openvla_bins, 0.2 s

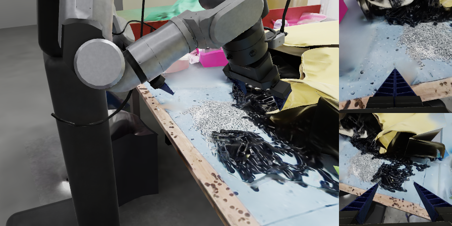R 228 -36 751, 45 53 72, 62 39 -68, 103. L 9 -80 1175, 70 52 49, 21 50 -84, 3. Camera 556, 0 -87 -50

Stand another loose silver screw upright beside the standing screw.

128 128 128 128 128 128 255 131 127 138 131 142 106 0
